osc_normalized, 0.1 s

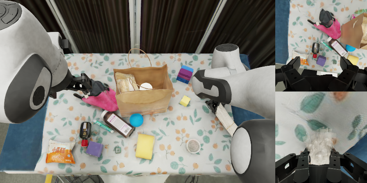R 495 -365 27, -36 -21 -91, 52 -86 -1, 31. L 410 198 341, 6 4 -100, 20 -98 -3, 85. Camera 200 -25 860, 40 4 -92, 6 -100 -2

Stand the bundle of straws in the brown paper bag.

[0.000, 0.000, 0.000, 0.000, 0.000, 0.000, 0.52, -0.021, 0.038, -0.001, -0.003, 0.010, -0.020, -0.99]
